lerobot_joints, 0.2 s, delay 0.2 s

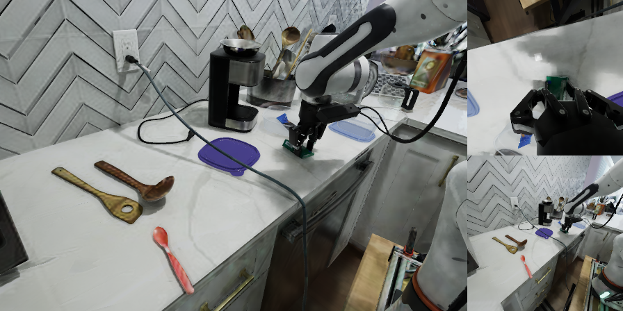R joints 15 -2 -49 -136 -2 136 -12, 411 -278 10, 0 0 -100, 37 93 0, 50. Camera 157 518 471, 46 -71 -53, -81 -58 7
{"j1.pos": 15.1, "j2.pos": -2.4, "j3.pos": -49.2, "j4.pos": -135.9, "j5.pos": -2.2, "j6.pos": 135.8, "j7.pos": -11.5, "grip.pos": 56}

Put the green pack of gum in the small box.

{"j1.pos": 14.9, "j2.pos": -4.5, "j3.pos": -48.9, "j4.pos": -136.4, "j5.pos": -4.3, "j6.pos": 134.7, "j7.pos": -9.9, "grip.pos": 11}
